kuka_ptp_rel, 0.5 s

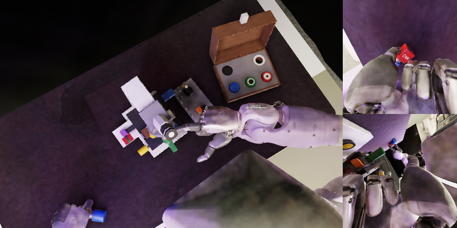R joints 9 -65 47 120 -102 -14 16, 279 -42 155, -8 86 -50, -96 -21 -20, 88, tips -68 -43 199, -68 -145 199, -28 -76 100, -9 -79 93, 10 -87 83. L joints 126 -45 -104 111 -131 -36 -28, 285 358 27, 16 20 -97, 76 -65 -1, 35, tips -51 74 197, -50 119 198, -23 75 103, -3 77 97, 16 85 87. Camera 247 38 952, 17 -11 -98, -54 -84 0

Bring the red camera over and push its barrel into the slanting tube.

R: PTP_REL {A1 -0.60, A2 -2.76, A3 1.31, A4 0.32, A5 2.45, A6 -0.53, A7 1.65}
R: GRIP(89.9)
L: PTP_REL {A1 2.46, A2 -2.05, A3 -0.40, A4 0.96, A5 -0.68, A6 1.55, A7 1.87}
L: GRIP(19.5)
